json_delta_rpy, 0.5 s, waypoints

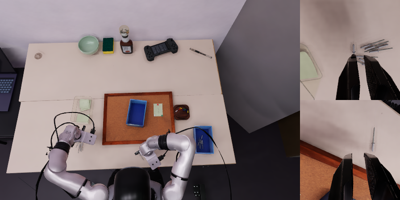R 187 -41 65, 0 0 -100, -52 86 0, 15. L 264 290 64, -1 2 -100, -97 25 1, 9. Camera 67 -46 1130, 35 -2 -94, -3 -100 1

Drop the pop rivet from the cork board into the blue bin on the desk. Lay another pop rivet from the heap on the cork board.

{"right": {"position": {"x": -3.6, "y": 33.8, "z": -3.9}, "rotation": {"roll": 0.1, "pitch": -0.3, "yaw": 4.0}, "grip": 0.20}, "left": {"position": {"x": 10.8, "y": 27.3, "z": -0.4}, "rotation": {"roll": -0.7, "pitch": 0.0, "yaw": 4.7}, "grip": 0.10}}
